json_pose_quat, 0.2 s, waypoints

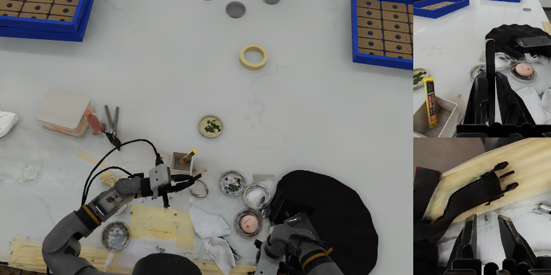R 133 -209 22, -27 9 -96, 33 94 -1, 24. L 310 16 149, 33 -91 -24, -94 -34 1, 10. Camera 39 -40 1030, 42 2 -91, 11 -99 2
{"right": {"position": [0.133, -0.209, 0.022], "rotation": [0.142, -0.168, -0.975, -0.020], "gripper": 0.024}, "left": {"position": [0.310, 0.016, 0.149], "rotation": [0.356, 0.646, -0.451, 0.503], "gripper": 0.010}}

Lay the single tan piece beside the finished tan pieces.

{"right": {"position": [0.134, -0.210, 0.018], "rotation": [0.143, -0.167, -0.975, -0.016]}, "left": {"gripper": 0.004}}
